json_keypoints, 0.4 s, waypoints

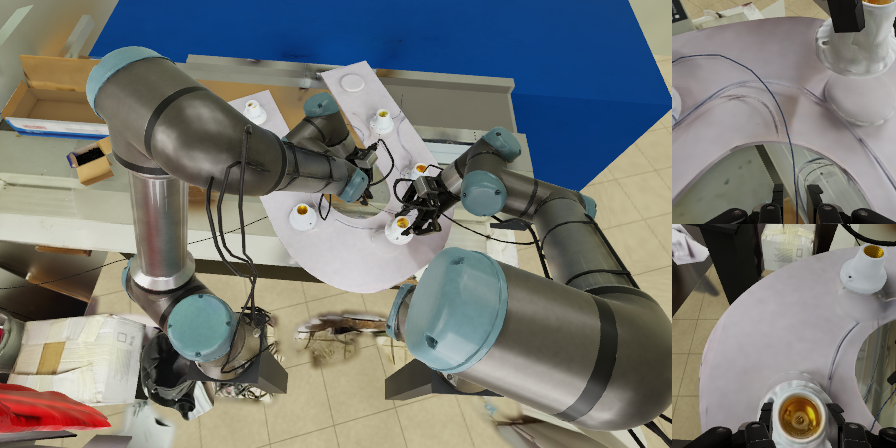R 299 -130 103, -15 48 -87, 96 29 0, 44. L 413 -41 30, -26 -43 -87, -86 51 1, 21. Camera -144 39 942, 46 0 -89, 5 -100 2
{"right": {"points": [317.0, -187.0, 206.4, 268.9, -138.9, 102.6, 329.7, -120.2, 102.5]}, "left": {"points": [444.5, 10.6, 133.8, 395.5, -30.0, 30.0, 430.7, -51.1, 29.7]}}

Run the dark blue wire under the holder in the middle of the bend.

{"right": {"points": [317.0, -187.1, 206.6, 288.4, -133.1, 102.7, 310.2, -126.4, 102.7]}, "left": {"points": [444.2, 10.5, 127.7, 395.4, -30.5, 24.0, 430.6, -51.5, 23.8]}}
